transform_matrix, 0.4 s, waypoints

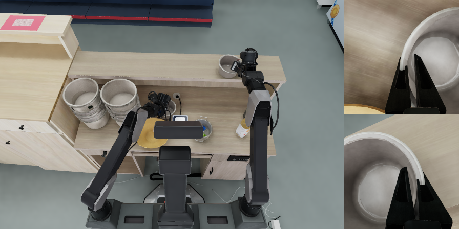R 637 -366 326, 83 -13 -55, -30 -93 -23, 8. L 544 93 55, 57 10 -82, 29 -95 9, 5. Camera -154 16 1130, 52 -1 -85, -2 -100 0
right matrix: 0.473 -0.302 0.827 0.637 -0.355 -0.925 -0.135 -0.366 0.806 -0.230 -0.545 0.326; gripper: 0.008
left matrix: 0.770 0.285 0.571 0.544 0.282 -0.955 0.097 0.093 0.572 0.086 -0.816 0.055; gripper: 0.005

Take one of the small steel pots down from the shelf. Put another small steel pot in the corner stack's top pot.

right matrix: 0.482 -0.305 0.821 0.611 -0.358 -0.924 -0.132 -0.354 0.799 -0.231 -0.555 0.349; gripper: 0.000
left matrix: 0.764 0.277 0.582 0.540 0.275 -0.957 0.094 0.096 0.583 0.089 -0.807 0.115; gripper: 0.000
